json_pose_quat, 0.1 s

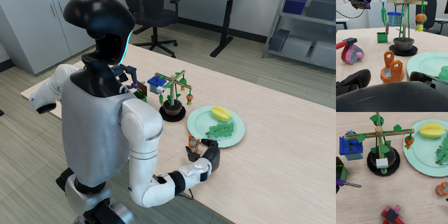R 225 -160 59, 30 95 -13, 95 -30 0, 59, tips -37 48 134, -40 115 127, -59 42 53. L 217 159 184, 28 -81 -52, 83 -7 55, 12, tips 23 74 117, 24 95 119, 54 44 49. Camera -220 -413 694, 55 48 -68, 66 -75 0
{"right": {"position": [0.225, -0.160, 0.059], "rotation": [0.389, -0.605, -0.445, -0.533], "gripper": 0.059, "thumb": [-0.037, 0.048, 0.134], "index": [-0.040, 0.115, 0.127], "middle": [-0.059, 0.042, 0.053]}, "left": {"position": [0.217, 0.159, 0.184], "rotation": [0.472, 0.720, 0.493, -0.129], "gripper": 0.012, "thumb": [0.023, 0.074, 0.117], "index": [0.024, 0.095, 0.119], "middle": [0.054, 0.044, 0.049]}}

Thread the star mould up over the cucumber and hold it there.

{"right": {"position": [0.228, -0.151, 0.056], "rotation": [0.389, -0.606, -0.449, -0.529], "gripper": 0.065}, "left": {"gripper": 0.000, "thumb": [0.024, 0.074, 0.117]}}
